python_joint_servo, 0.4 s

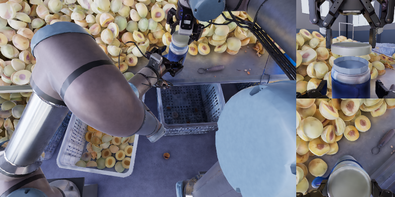R joints 91 -76 94 -109 -93 -136, 580 -174 204, 2 -3 -100, -67 -74 1, 78. L joints 35 -42 116 -244 -78 -181, 559 -155 136, 73 -66 -18, -67 -74 0, 87. Camera 75 -2 760, 40 -4 -92, -5 -100 3
right.servo_j([1.585, -1.329, 1.632, -1.896, -1.615, -2.382])
right.gripper.move(0.078)
left.servo_j([0.614, -0.742, 2.024, -4.252, -1.355, -3.164])
left.gripper.move(0.087)

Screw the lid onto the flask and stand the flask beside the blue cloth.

right.servo_j([1.586, -1.329, 1.635, -1.896, -1.615, -2.380])
right.gripper.move(0.038)
left.servo_j([0.622, -0.721, 1.973, -4.223, -1.362, -3.163])
left.gripper.move(0.088)
